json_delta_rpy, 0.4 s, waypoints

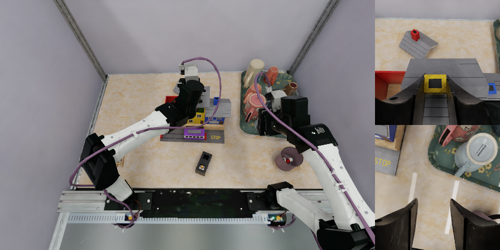R 256 -259 211, 69 13 -71, 18 -98 0, 43. L 403 22 266, 96 -8 -27, -6 -99 10, 24. Camera -110 21 863, 50 3 -87, 0 -100 -3

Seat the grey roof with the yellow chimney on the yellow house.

{"right": {"position": {"x": -0.2, "y": -0.5, "z": 0.2}, "rotation": {"roll": -0.1, "pitch": -0.1, "yaw": 0.2}, "grip": 0.47}, "left": {"position": {"x": 7.3, "y": -8.7, "z": -50.8}, "rotation": {"roll": 5.0, "pitch": 4.5, "yaw": 0.2}, "grip": 0.00}}
